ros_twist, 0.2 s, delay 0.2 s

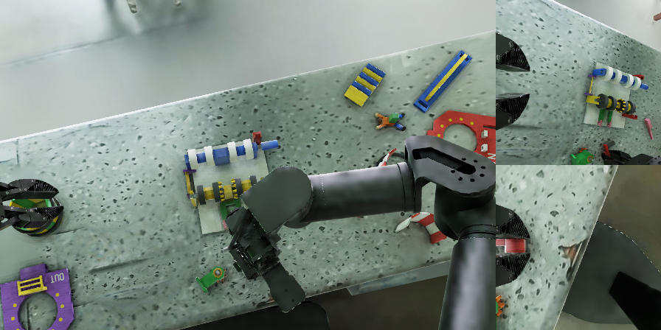R 243 -54 21, -12 -6 -99, -43 90 0, 16. L 401 301 212, 14 -56 -82, -97 -25 0, 26. Camera 148 -13 1018, 31 -5 -95, -17 -99 0

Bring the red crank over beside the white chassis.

right_twist: {linear: {x: 0.001, y: -0.002, z: -0.012}, angular: {x: 0.00, y: 0.00, z: 0.00}}
right_gripper: {position: 0.000}
left_twist: {linear: {x: 0.000, y: 0.000, z: 0.000}, angular: {x: 0.00, y: 0.00, z: 0.00}}
left_gripper: {position: 0.027}
